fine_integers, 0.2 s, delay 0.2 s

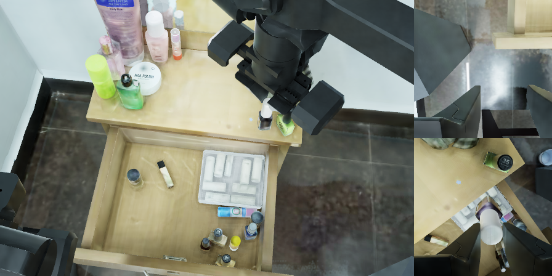R 258 -103 132, 5 -4 -100, -58 -82 0, 13. L 2 201 100, 14 1 -99, 1 -100 -1, 32. Camera -75 -60 684, 43 6 -90, 14 -99 0
25790,-10284,13201,29679,-9452,1007,1341,181,20086,10028,-31212,-65,-2153,3218

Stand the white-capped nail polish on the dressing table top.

27212,-10199,11740,29716,-9458,1109,666,181,20077,10022,-31200,-50,-2147,3312
